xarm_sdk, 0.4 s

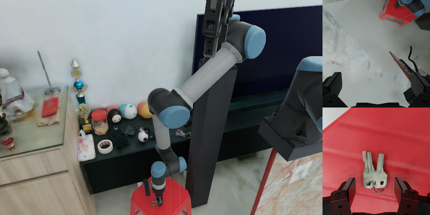R 371 -56 30, 0 0 -100, -10 -99 0, 48. L 334 249 1057, 1 1 -100, -66 -75 -1, 85. Camera 562 623 1212, -24 -77 -59, -96 29 0
right.set_servo_cartesian([371.3, -56.5, 29.9, -179.9, -0.2, -5.7])
right.set_gripper_position(479)
left.set_servo_cartesian([334.2, 249.0, 1057.3, -179.4, 0.1, -41.6])
left.set_gripper_position(850)

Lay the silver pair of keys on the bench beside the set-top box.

right.set_servo_cartesian([372.7, -56.0, 23.7, -180.0, -0.1, -5.7])
left.set_servo_cartesian([334.1, 249.0, 1057.2, -179.4, 0.1, -41.6])
